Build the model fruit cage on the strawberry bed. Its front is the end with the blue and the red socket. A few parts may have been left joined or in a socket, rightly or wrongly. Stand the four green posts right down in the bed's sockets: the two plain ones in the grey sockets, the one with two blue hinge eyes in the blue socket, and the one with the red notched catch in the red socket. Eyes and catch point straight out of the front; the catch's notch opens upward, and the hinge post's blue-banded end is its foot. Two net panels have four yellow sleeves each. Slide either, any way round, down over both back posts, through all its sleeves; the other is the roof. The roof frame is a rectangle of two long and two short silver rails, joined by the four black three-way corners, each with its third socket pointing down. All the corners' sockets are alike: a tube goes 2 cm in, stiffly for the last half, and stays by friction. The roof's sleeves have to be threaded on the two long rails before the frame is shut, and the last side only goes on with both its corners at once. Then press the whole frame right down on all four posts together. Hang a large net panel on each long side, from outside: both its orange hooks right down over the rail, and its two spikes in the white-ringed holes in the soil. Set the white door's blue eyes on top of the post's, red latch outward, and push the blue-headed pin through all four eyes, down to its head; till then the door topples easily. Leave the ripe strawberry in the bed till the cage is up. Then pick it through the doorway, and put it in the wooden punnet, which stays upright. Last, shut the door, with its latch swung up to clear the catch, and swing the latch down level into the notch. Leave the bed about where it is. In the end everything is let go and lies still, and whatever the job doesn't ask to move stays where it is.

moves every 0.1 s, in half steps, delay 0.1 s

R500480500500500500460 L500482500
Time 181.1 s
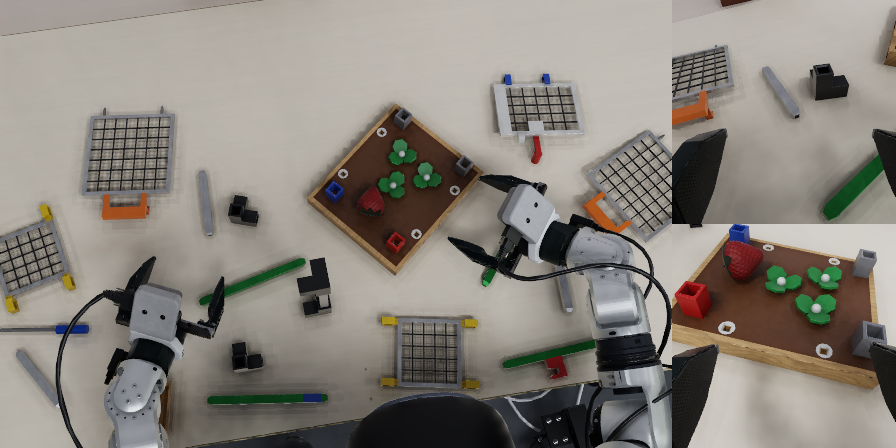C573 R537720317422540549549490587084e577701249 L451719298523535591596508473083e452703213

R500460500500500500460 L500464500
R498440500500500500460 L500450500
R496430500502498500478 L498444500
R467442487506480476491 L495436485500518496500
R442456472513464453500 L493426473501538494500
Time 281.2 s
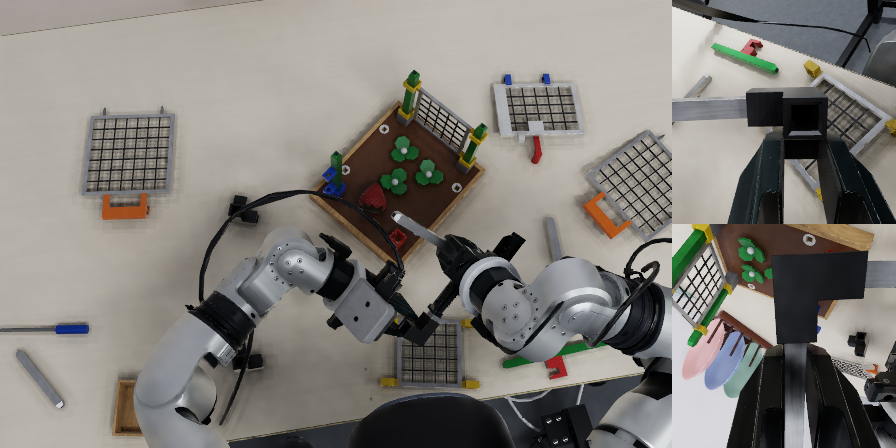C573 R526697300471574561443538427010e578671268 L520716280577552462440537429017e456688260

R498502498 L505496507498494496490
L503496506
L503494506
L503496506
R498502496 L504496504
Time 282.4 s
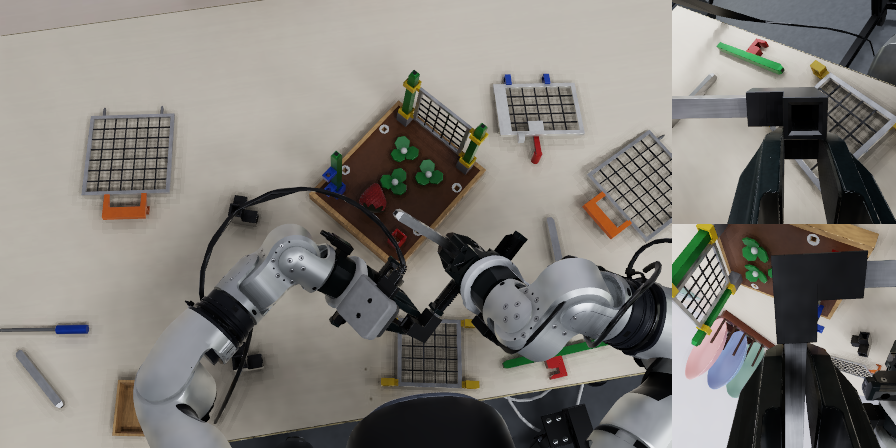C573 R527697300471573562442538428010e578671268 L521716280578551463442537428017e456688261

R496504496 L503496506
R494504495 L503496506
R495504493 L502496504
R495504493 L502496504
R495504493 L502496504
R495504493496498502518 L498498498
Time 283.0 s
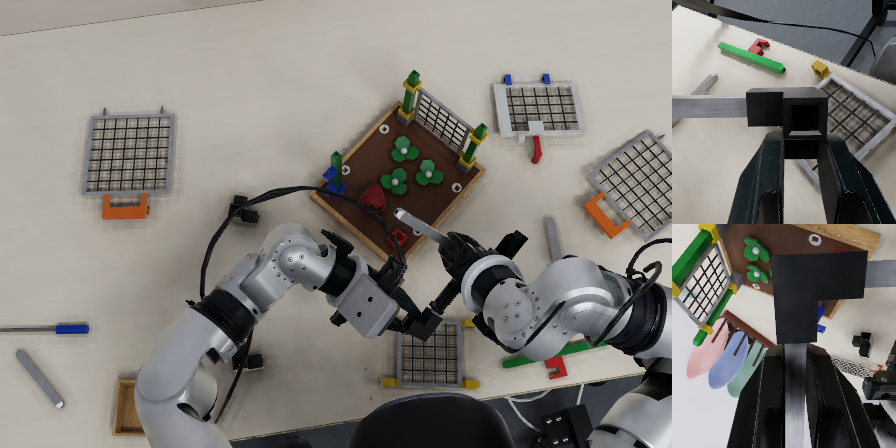C573 R527697301471573562442539428010e578671268 L521716281578551463442537427017e456688261

R495504493496498502518 L495500493
R496504496498498500512 L491504489
R504502502 L488510483
R506500503 L489508485
R506498505e504490498 L491508487
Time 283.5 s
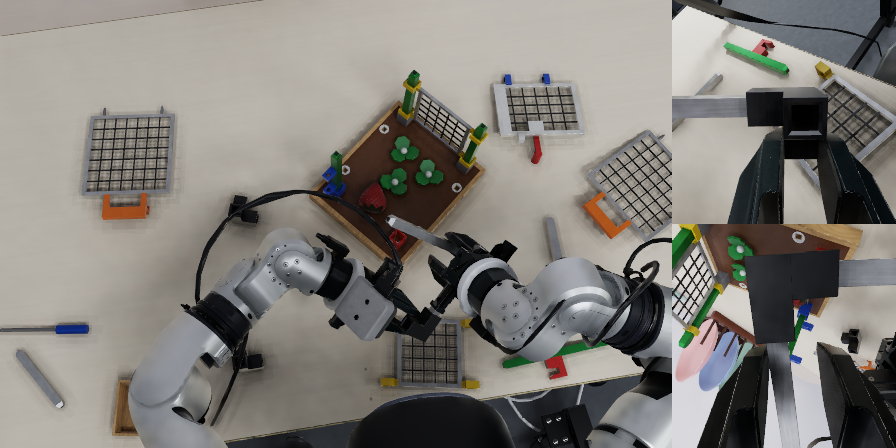C573 R525698299468575559444535425026e578671268 L521715280580549466445538426017e455688260

R506498505 L493508489500506504490
R504498504 L493508491500506504490
R501496506 L493508491500504504490
R502496504 L493508491
R502498502 L495506493
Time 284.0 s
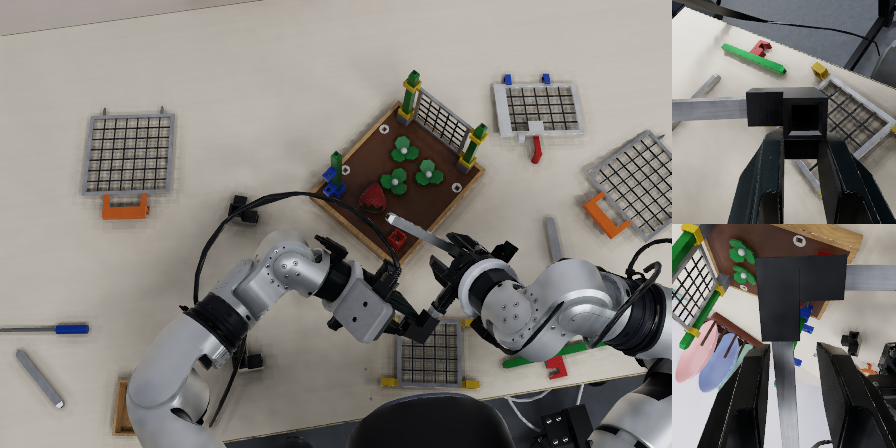C573 R526698299469575559444535425026e578670267 L520715279580549465444538426017e454688260

L496506496
L498504498
hold
hold
hold
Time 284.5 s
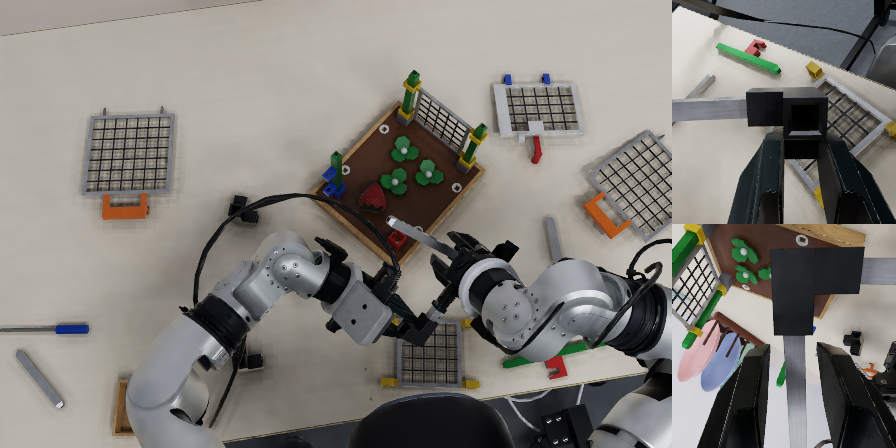C573 R526698299469574559443536426026e578670267 L520716279579550464443538427017e454688259

R500498500500500500518
R500498500500500500518
R500498498500500500509
L498502500
R507484485 L498502500
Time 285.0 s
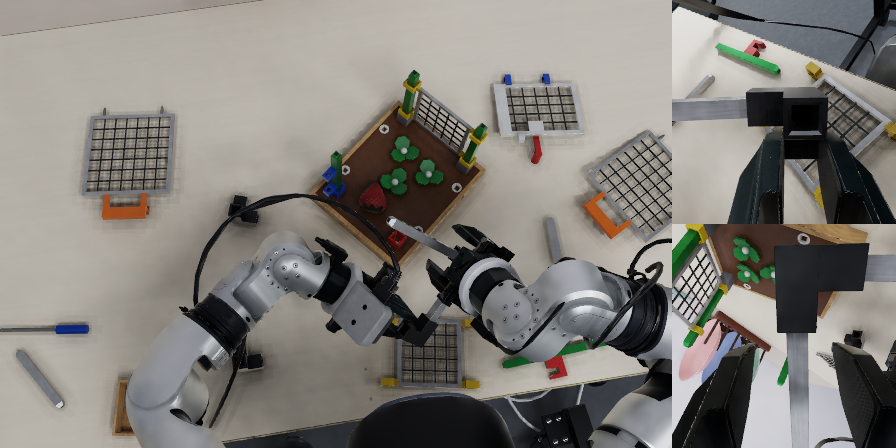C573 R526698299469574560443536426043e579669267 L520716279579550464443538427017e454687259

R513470473
R509472447481498512500 L456494498503488528490
R499482426462496524500 L412488494507474557490
R479488406435496546500 L389502487507466577490
R462490394420496563500 L394520478505466577490
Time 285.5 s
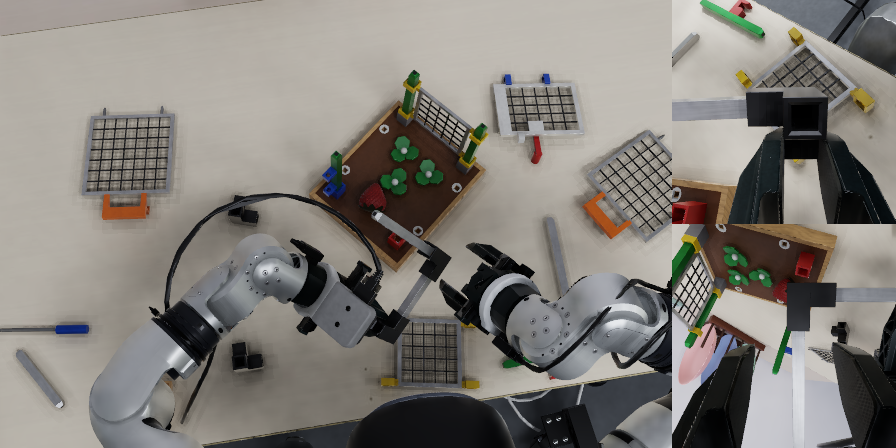C573 R528693290464578551441523423043e584664262 L508715279569568474444527422017e446681256

R452472397411502572500 L391548484503464577490
R449448407415506574500e528504454 L387564489505464575490
R451424427414510576500 L412564494504472559490
R455414442414514578500 L430558499506478545490
R465400469416522578500 L462536502504488524490
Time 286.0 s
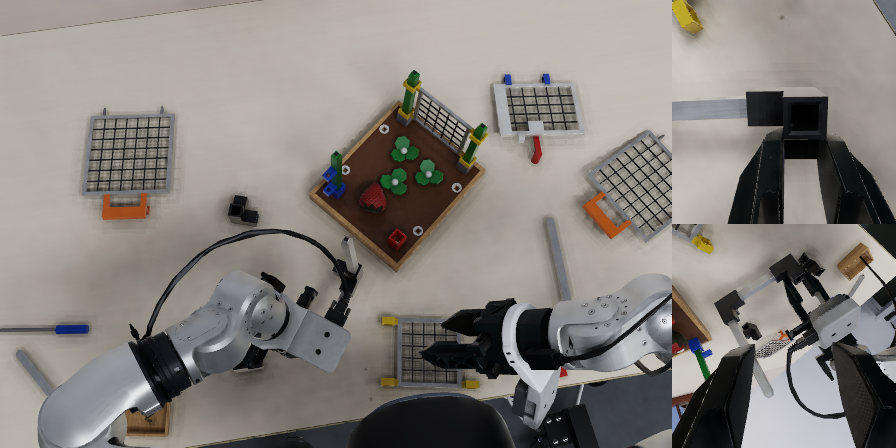C573 R520686270426567503446444437043e590665252 L486725275530595487456502410017e440671251

R475392488416526576500 L482518504503494512490
R488390517418532577500 L494506503
R500392538418534577500 L496504502
R518406566421542573500 L498502504
R532416581421546571500 L498502504
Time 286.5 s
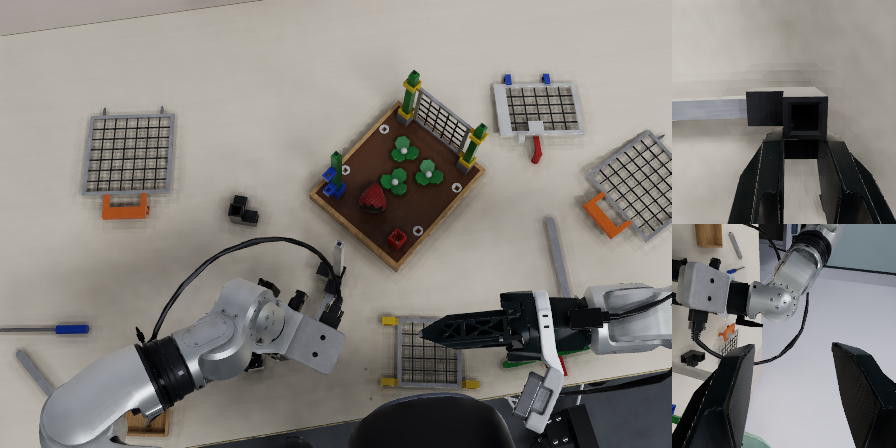C573 R517666273401511499489401504043e593664244 L483728275523597489459500409017e440671252

R551444599421552567500 L498502502
R562460610421556565500e504498480
R579494618422562559500e504500480
R589516619422564555500
R597550604427566547500
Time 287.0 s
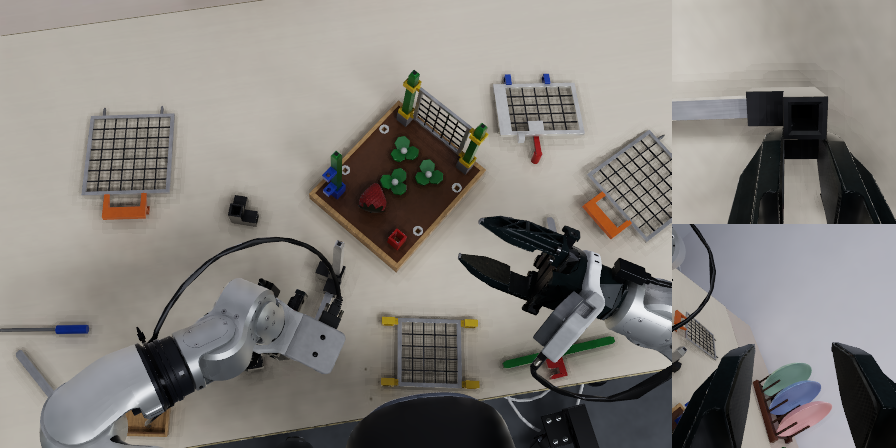C573 R529663293410483540537423551043e594663239 L483728276522597490459500409017e440671252

R604574594428566541500
R604606570427564533500
R599616554429562529500
R594632525429560523500
R590638509432558520500
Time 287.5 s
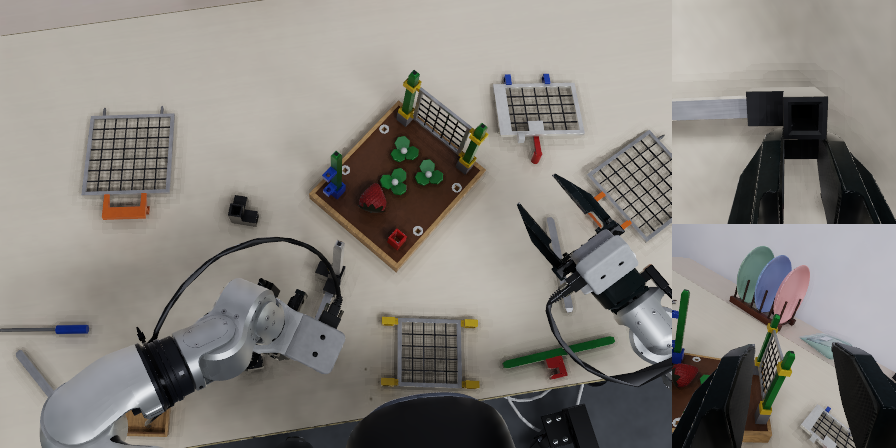C573 R553685311449502586582472550043e594663236 L483728276522597490459500409017e440671252

R580646482432554514500
R572646465435550510500
R558650441435546506500
R547646430437544506500
R531620431447534503500
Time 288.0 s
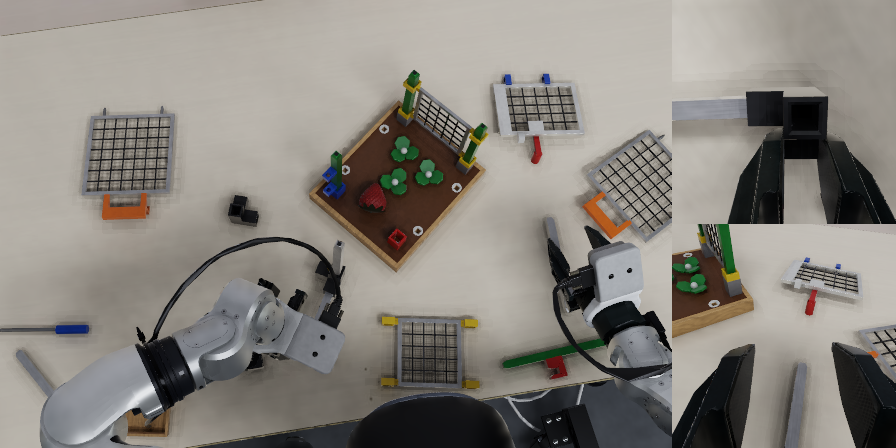C573 R566713304479539590596494526043e595665234 L483728276522597490459500409017e440671252

R518596437458526502500
R508554461476514502500
R500526478488506501500
R499510490
R499506492
